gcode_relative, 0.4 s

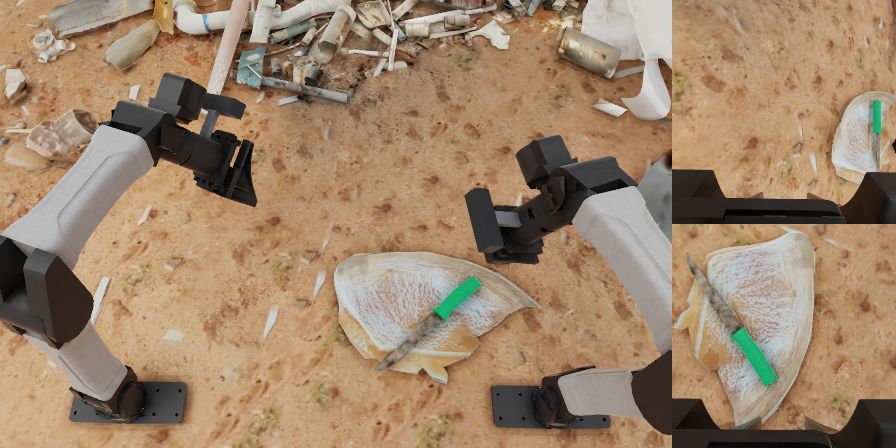R 250 -281 142, -5 40 -91, 99 13 1, 44. L 335 171 162, 10 -59 -80, -50 -73 47, 44. Camera -29 -6 910, 39 1 -92, 1 -100 -1

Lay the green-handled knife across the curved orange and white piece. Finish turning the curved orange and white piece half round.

T1 G91 G1 X0.4 Y-0.3 Z0.3 A-0.1 B-0.2 C0.0 S43.6
T2 G91 G1 X-0.4 Y0.1 Z-0.1 A0.0 B0.0 C0.0 S44.1
